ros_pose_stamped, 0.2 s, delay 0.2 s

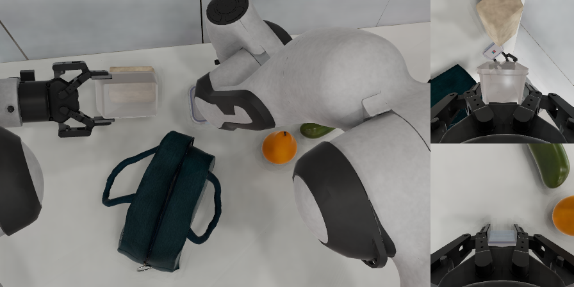R 577 -122 25, 0 -21 -98, -100 -1 0, 43. L 547 173 138, 6 -97 -22, 77 -10 64, 74. Camera 99 20 1017, 35 -4 -93, -11 -99 0
right_pose: {position: {x: 0.5773, y: -0.1216, z: 0.0251}, orientation: {x: 0.706, y: -0.701, z: 0.075, w: 0.074}}
right_gripper: {position: 0.0426}
left_pose: {position: {x: 0.5470, y: 0.1733, z: 0.1381}, orientation: {x: 0.700, y: 0.346, z: -0.245, w: 0.575}}
left_gripper: {position: 0.0738}

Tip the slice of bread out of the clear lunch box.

right_pose: {position: {x: 0.5788, y: -0.1235, z: 0.0231}, orientation: {x: 0.711, y: -0.695, z: 0.076, w: 0.073}}
right_gripper: {position: 0.0027}
left_pose: {position: {x: 0.5360, y: 0.1750, z: 0.1391}, orientation: {x: 0.699, y: 0.336, z: -0.264, w: 0.573}}
left_gripper: {position: 0.0338}
